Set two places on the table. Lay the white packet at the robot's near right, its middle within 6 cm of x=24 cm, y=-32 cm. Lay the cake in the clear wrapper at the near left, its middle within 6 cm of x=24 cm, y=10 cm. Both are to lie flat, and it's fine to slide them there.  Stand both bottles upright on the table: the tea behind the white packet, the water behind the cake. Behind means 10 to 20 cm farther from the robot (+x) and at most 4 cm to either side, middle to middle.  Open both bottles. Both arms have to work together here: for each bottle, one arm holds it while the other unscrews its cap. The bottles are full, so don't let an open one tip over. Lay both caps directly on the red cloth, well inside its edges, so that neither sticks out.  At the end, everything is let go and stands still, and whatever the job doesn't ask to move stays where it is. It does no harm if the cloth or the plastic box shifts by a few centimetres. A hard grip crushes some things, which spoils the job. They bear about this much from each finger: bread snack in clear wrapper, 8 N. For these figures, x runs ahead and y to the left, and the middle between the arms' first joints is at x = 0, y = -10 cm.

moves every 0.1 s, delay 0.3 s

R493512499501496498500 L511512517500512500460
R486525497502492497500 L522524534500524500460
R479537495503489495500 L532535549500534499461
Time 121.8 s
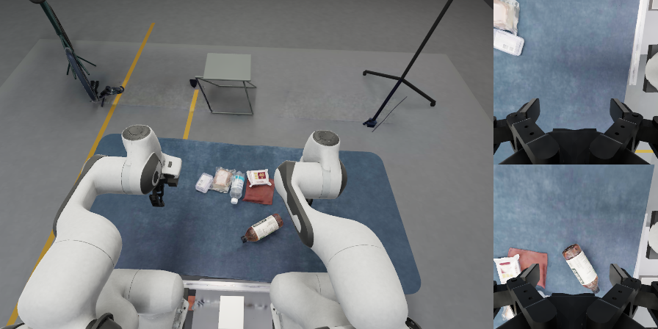C556 R556714361500600499498499400085e554629243 L432714362499600498497498400085e429629245

R476544493503486494500 L538543558498538500471
R475546492502485494500 L539547562497540500481
R476546493502485494500 L538548565497541500491
R477546494502485493500 L536547566497541500500
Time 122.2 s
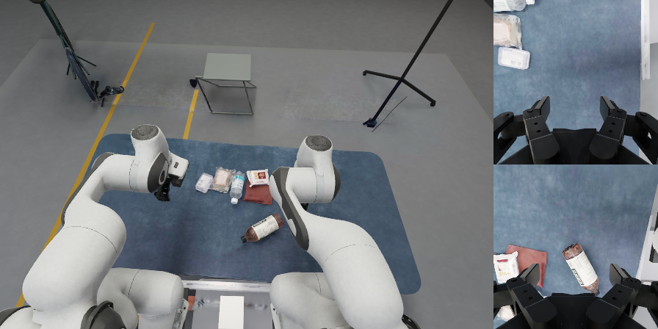C556 R552720361503600501504501400085e554629243 L438718369499600501475501403056e428626252

R478546495502485493500 L535547567497541500500
R477546495502485493500 L535546567498541500500
R477546495501486493500 L535546568499541500500
R476546495501486493500 L536547567499541500500
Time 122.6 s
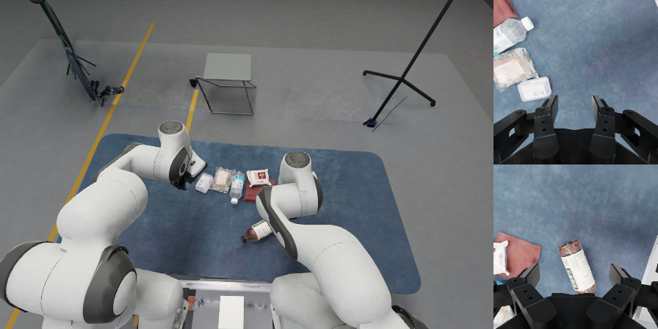C556 R545732359508600505517503402085e554628245 L450730384500600500439500421042e429621275

R475546495501487493500 L536547567499541500500
R474547495501487493500 L537547567499541500500
R474548494500488493500 L539547567499541500500
R475545494499489494500 L540548568500541500500
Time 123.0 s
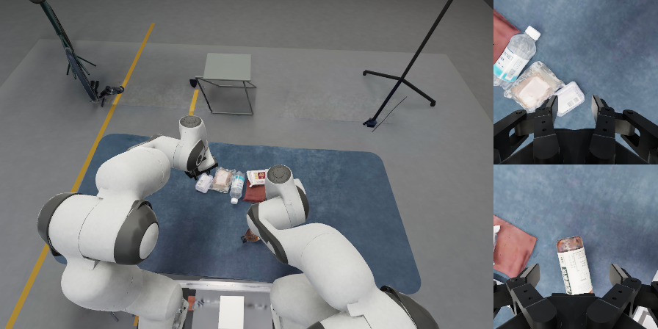C556 R539744358514599509532504405085e553626251 L461742401500600500412500452042e435623299

R478542495499490495500 L540548568500541500500
R483533497499493496500 L537545564500538500500
R488526499499495497500 L533542559500535500500
R493517500 L524534548500527500500
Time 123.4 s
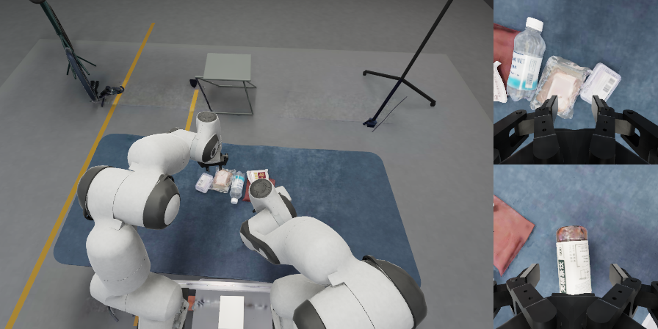C556 R532756356520597512545502411085e549623262 L472754417500600499400500491042e441631319

R495510502 L517526537500521500500
R496506504 L508516525500513500500
R497504504 L503508515499508500500
R497503503 L500504508499504501500
